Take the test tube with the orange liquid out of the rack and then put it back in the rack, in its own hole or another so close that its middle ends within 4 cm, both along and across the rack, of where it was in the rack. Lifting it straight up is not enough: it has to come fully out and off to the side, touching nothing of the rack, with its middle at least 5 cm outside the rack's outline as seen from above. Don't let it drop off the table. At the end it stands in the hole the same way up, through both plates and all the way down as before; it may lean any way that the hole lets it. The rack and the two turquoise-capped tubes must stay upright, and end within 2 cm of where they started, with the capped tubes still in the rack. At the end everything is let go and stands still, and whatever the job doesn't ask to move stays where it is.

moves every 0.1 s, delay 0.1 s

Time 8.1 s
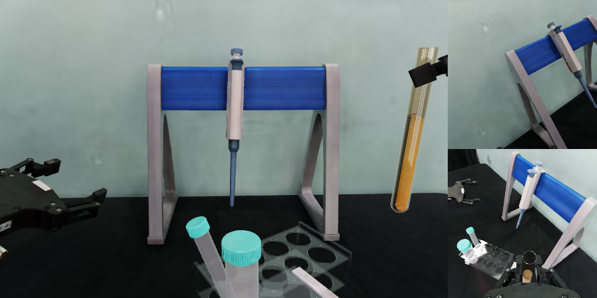C516 R549499327427547549556500583018e617483219 L453531334533507594586538467070e409509198

R504498501
R501498501
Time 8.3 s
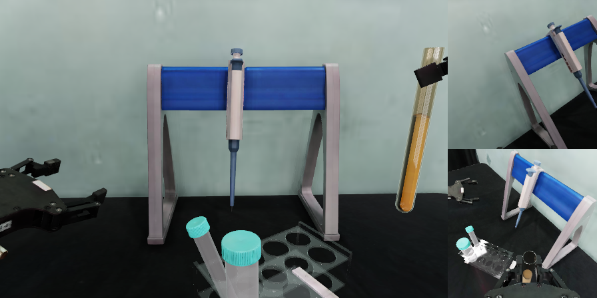C516 R550499327427547549556500583018e617482219 L453531334533507594586538467070e409509198

hold
hold
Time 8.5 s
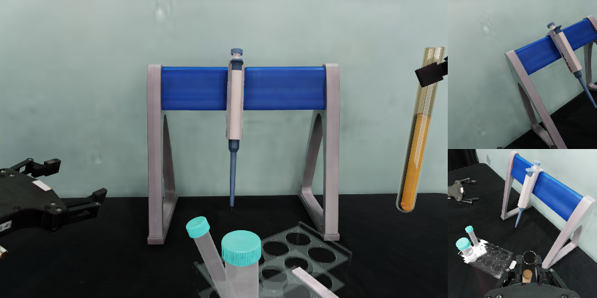C516 R550499327427547549556500583018e617482219 L453531334533507594586538467070e409509198

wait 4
R487501500
R475502500
R465502498
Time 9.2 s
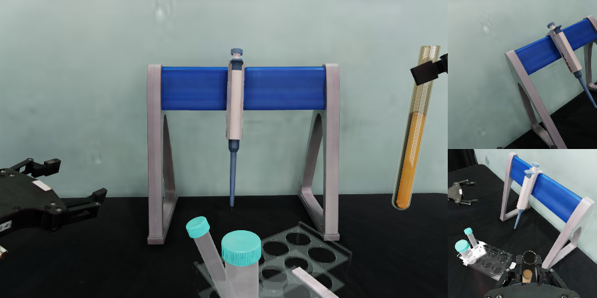C516 R547499328427547550557500582018e616483220 L453531334533507594586538467070e409509198

R464503498
R463503497
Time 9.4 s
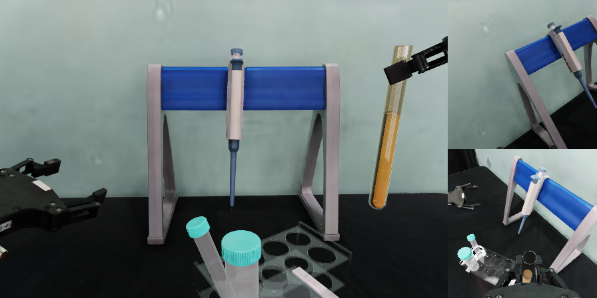C516 R541499328427547550557500582018e614485221 L453531334533507594586538467070e409509198

R463503498
R463506498
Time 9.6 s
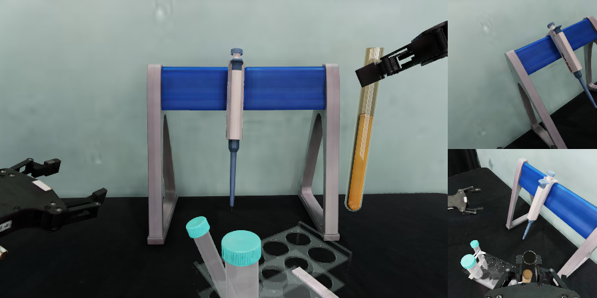C516 R532500328427547550557500582018e610487224 L453531334533507594586538467070e409509198

R463508498
R474506498
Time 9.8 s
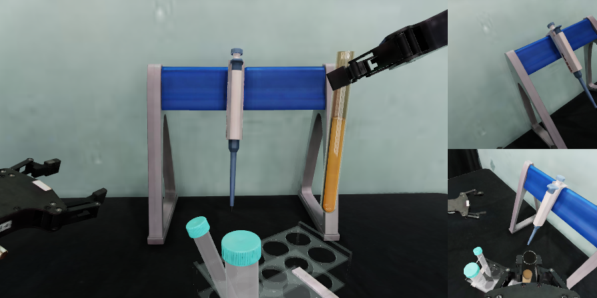C516 R525501328427547550557500582018e607488226 L453531334533507594586538467070e409509198

R484514497
R490522499
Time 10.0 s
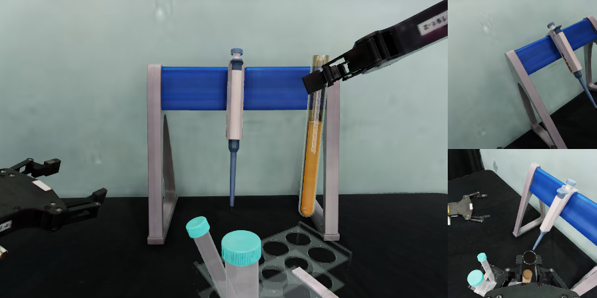C516 R521502328427546550556500583018e605490226 L453531334533507594586538467070e409509198

R491532499498500499490
R495535501498500498490
